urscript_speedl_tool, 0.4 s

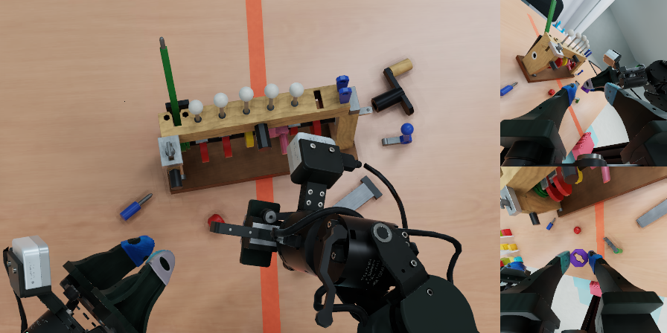R 13 813 182, -39 88 29, 91 41 -4, 26. L -94 766 149, 71 5 71, 49 -76 -43, 43. Camera 918, 0 95 30, 100 0 0

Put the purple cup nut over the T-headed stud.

speedl(in_tool([0.004, -0.020, -0.018, 0.47, -0.50, 0.79]), a=5) # right
rq_move(255) # right
speedl(in_tool([-0.016, 0.008, 0.033, 0.01, 0.00, 0.01]), a=5) # left
rq_move(138) # left
